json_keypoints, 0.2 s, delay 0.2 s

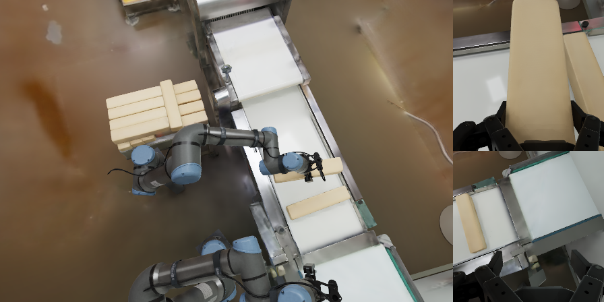R 235 -596 504, 34 -32 -88, -65 -76 2, 88. L 634 -289 200, 46 -26 -85, -48 -88 0, 78. Camera 107 -262 1493, 19 24 -95, 78 -62 0
{"right": {"points": [194.3, -557.4, 609.9, 270.3, -554.7, 502.6, 200.4, -636.4, 505.0]}, "left": {"points": [579.3, -258.7, 302.1, 610.3, -332.2, 199.9, 657.7, -246.4, 199.6]}}

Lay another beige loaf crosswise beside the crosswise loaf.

{"right": {"points": [194.2, -557.4, 609.9, 270.2, -554.7, 502.6, 200.3, -636.5, 505.0]}, "left": {"points": [551.1, -114.9, 320.0, 563.9, -194.2, 218.3, 629.5, -121.5, 217.0]}}
